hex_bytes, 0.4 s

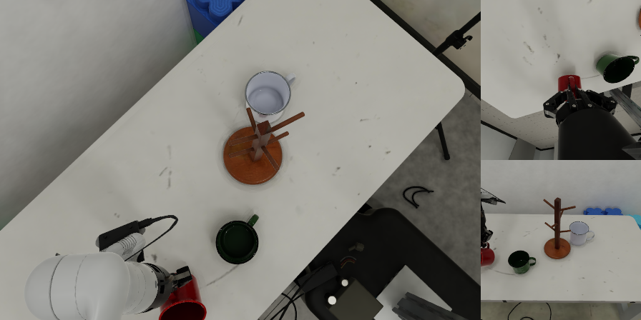R -146 785 -149, 9 98 -20, 92 0 40, 14. Camera 914, 0 99 15, 100 0 0

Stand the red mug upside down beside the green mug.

7D98007F1800800800E04
